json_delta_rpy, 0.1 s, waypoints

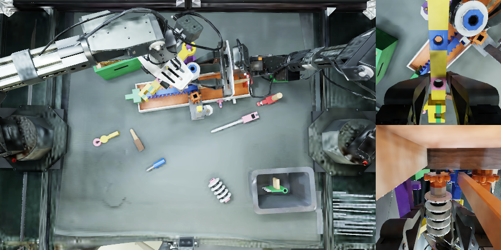R 184 -15 93, -12 99 2, -99 -12 1, 40. L 154 63 149, -3 2 -100, -64 -77 0, 20. Camera -5 -7 717, 7 1 -100, 1 -100 0

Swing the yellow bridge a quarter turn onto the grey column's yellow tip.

{"right": {"position": {"x": -0.3, "y": -0.9, "z": -2.8}, "rotation": {"roll": -1.1, "pitch": -0.1, "yaw": 0.2}, "grip": 0.00}, "left": {"position": {"x": -4.3, "y": -7.2, "z": 4.2}, "rotation": {"roll": -0.5, "pitch": -0.4, "yaw": 3.5}, "grip": 0.24}}
